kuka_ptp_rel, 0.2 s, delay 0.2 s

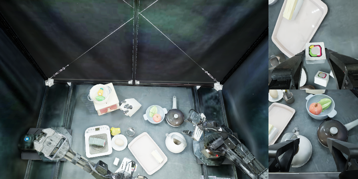R joints -57 -64 72 35 47 -46, 99 -297 137, 26 66 -70, 91 -42 -6, 59. L joints -27 21 6 37 52 -30, -128 -4 94, 31 -45 -84, -88 21 -43, 36. Camera -222 1 1247, 44 0 -90, 2 -100 2

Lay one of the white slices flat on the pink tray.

L: PTP_REL {A1 0.84, A2 -0.26, A3 2.52, A4 6.69, A5 -2.39, A6 -12.35}
L: GRIP(0.0)
